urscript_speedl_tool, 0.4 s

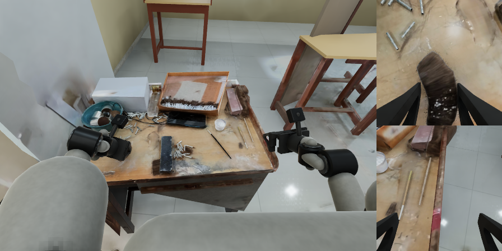R 327 511 438, -16 56 81, 98 0 19, 89. L -232 564 406, 17 86 48, 94 0 -33, 41. Base. Camera 612, 1 73 69, 100 -1 0

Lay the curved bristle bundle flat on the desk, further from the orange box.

speedl(in_tool([0.000, 0.000, 0.000, 0.00, 0.00, 0.00]), a=5) # right
rq_move(3) # right
speedl(in_tool([-0.056, 0.001, 0.041, -0.07, 0.00, 0.07]), a=5) # left
rq_move(168) # left
set_base([0.000, 0.000, 0.002])
